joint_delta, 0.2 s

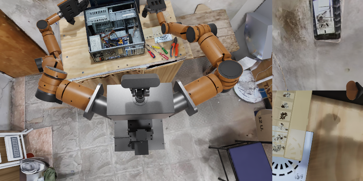R joints -11 84 108 30 3 -44 -12, 759 -104 119, 8 27 -96, -91 40 4, 150, tips -94 -46 167, -184 -207 116, -160 -231 111, -37 -91 42, -18 -109 36. L joints -113 -53 -126 55 -104 -74 -23, 777 504 185, 76 47 -45, 65 -56 51, 151, tips -93 46 167, -183 207 115, -158 231 113, -36 90 44, -18 109 35. Camera -262 22 1280, 27 0 -96, -4 -100 -1

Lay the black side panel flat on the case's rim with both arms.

Rt500500500i500500500m500500500r500500500l500500500 L488482514515514519493500t499500500m500500499r500500500l500500499
